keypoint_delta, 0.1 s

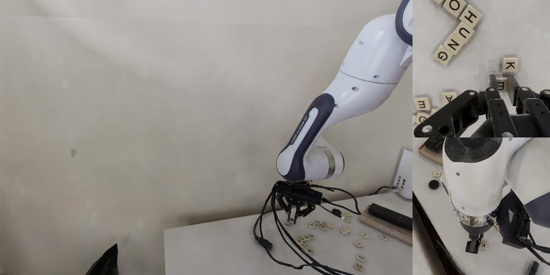R 321 518 623, 0 100 0, -86 0 51, 18. Camera 545, 0 30 95, 100 0 0

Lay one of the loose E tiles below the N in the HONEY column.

R509486455486500511513500487
